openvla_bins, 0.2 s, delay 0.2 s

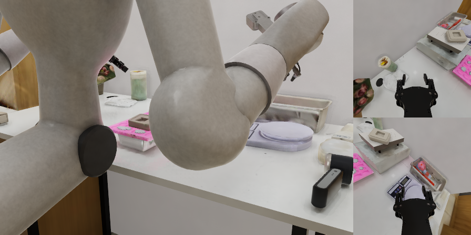R 232 -82 883, 0 33 94, 92 -37 13, 60. L -192 -182 1183, 69 53 50, 34 37 -86, 62. Camera 325, 0 -96 -28

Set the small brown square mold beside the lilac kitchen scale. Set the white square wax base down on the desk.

113 130 128 122 108 107 188 138 127 122 132 146 143 199
